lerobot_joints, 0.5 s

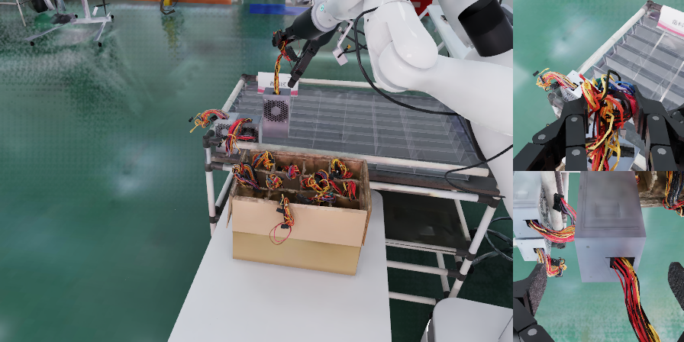R joints 163 -69 -111 63 -67 -80 -57, 555 -158 513, 45 10 -89, -11 99 6, 95. L joints -140 71 71 -75 96 60 -109, 589 -146 640, 58 -64 -50, -75 -67 0, 32. Camera 340 1029 1028, 21 -79 -58, -96 -26 0
{"right_j1.pos": 162.9, "right_j2.pos": -69.3, "right_j3.pos": -111.0, "right_j4.pos": 62.7, "right_j5.pos": -66.5, "right_j6.pos": -80.2, "right_j7.pos": -56.9, "right_grip.pos": 100, "left_j1.pos": -139.9, "left_j2.pos": 71.4, "left_j3.pos": 71.2, "left_j4.pos": -75.4, "left_j5.pos": 95.8, "left_j6.pos": 60.4, "left_j7.pos": -109.4, "left_grip.pos": 33}

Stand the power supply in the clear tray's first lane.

{"right_j1.pos": 156.9, "right_j2.pos": -69.6, "right_j3.pos": -109.9, "right_j4.pos": 64.8, "right_j5.pos": -71.9, "right_j6.pos": -76.1, "right_j7.pos": -53.8, "right_grip.pos": 100, "left_j1.pos": -139.9, "left_j2.pos": 71.4, "left_j3.pos": 71.2, "left_j4.pos": -75.4, "left_j5.pos": 95.8, "left_j6.pos": 60.4, "left_j7.pos": -109.4, "left_grip.pos": 0}
